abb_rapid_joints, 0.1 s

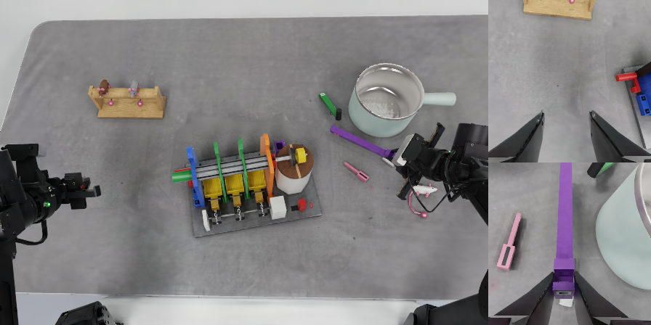R joints -15 91 50 -16 -37 -67, 377 -299 69, 52 43 -74, 81 -52 27, 14. L joints 19 54 58 -57 19 10, 251 332 214, 59 -9 -80, 2 -99 12, 33. Camera -1 2 866, 41 4 -91, 2 -100 -3
T_ROB_R: MoveAbsJ [-15.3,91.4,50.3,-16.4,-37.0,-67.5], vmax, fine, tool0;
T_ROB_R: g_MoveTo 14.0;
T_ROB_L: MoveAbsJ [18.6,54.4,57.8,-57.1,18.7,9.8], vmax, fine, tool0;
T_ROB_L: g_MoveTo 33.3;

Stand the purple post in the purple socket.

T_ROB_R: MoveAbsJ [-11.7,91.2,55.0,-20.6,-34.4,-75.9], vmax, fine, tool0;
T_ROB_R: g_MoveTo 0.0;
T_ROB_L: g_MoveTo 34.0;
